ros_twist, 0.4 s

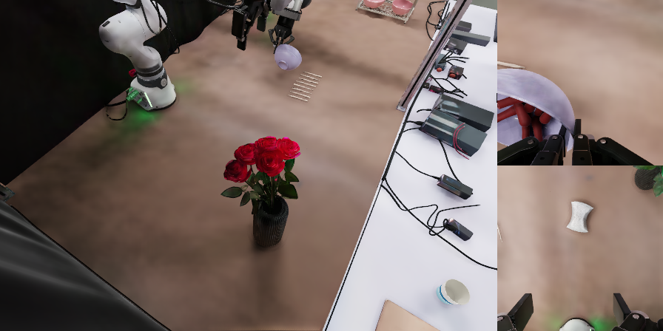R 514 -575 482, -12 3 -99, -2 -100 -3, 87. L 356 -72 114, 1 -62 -79, -97 -21 15, 9. Camera 847 -1140 869, -29 48 -83, 86 51 0

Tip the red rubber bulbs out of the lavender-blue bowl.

right_twist: {linear: {x: 0.000, y: 0.000, z: 0.000}, angular: {x: 0.00, y: 0.00, z: 0.00}}
right_gripper: {position: 0.087}
left_twist: {linear: {x: 0.002, y: -0.001, z: 0.001}, angular: {x: 0.00, y: 0.00, z: 0.00}}
left_gripper: {position: 0.000}
